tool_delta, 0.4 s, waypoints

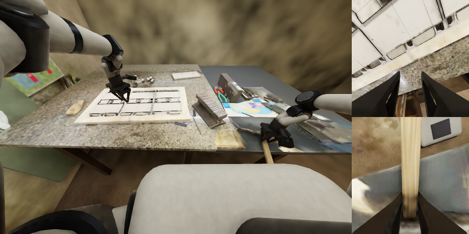R 479 472 280, -5 99 -16, -95 0 30, 24. L -285 321 450, 0 100 -1, 88 0 -47, 37. Base. Camera 468, 0 72 70, 100 0 0

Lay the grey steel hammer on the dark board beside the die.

R500500500501501501476 L499498494501500508501 B500500500
